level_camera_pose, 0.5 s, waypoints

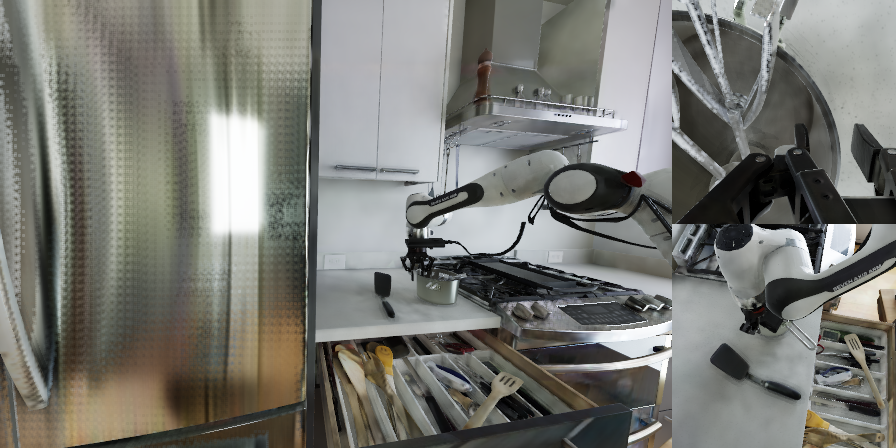R 345 296 916, 6 100 -1, -99 6 10, 35. Camera 380, 0 9 100, 100 -3 0
R586574479506600499401506510035

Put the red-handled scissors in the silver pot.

R588552476501600504400501507035
